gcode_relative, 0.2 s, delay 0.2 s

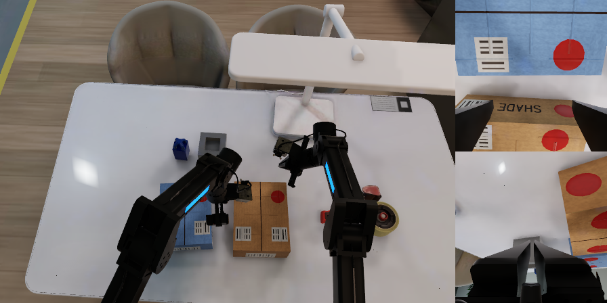R 579 -177 109, 22 56 -80, -94 35 -1, 0. L 439 23 120, 2 0 -100, 100 8 2, 84. Camera 67 -26 1104, 49 2 -87, 3 -100 -1

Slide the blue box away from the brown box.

T1 G91 G1 X-0.2 Y0.0 Z0.3
T2 G91 G1 X-0.6 Y0.3 Z-0.2 A-0.2 B0.2 C0.1 S83.8
